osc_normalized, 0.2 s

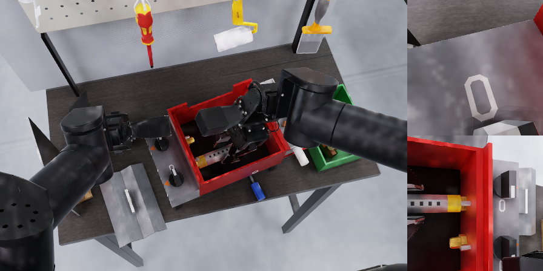R 446 -82 97, -6 41 -91, 99 15 0, 36. L 576 129 24, 37 -13 -92, -92 11 -38, 33. Camera 142 44 953, 38 -10 -92, -25 -97 0

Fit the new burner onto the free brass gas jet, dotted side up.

[-0.009, 0.001, 0.166, 0.000, 0.000, 0.000, 0.30, -0.001, -0.003, -0.008, 0.000, 0.000, 0.000, 0.38]
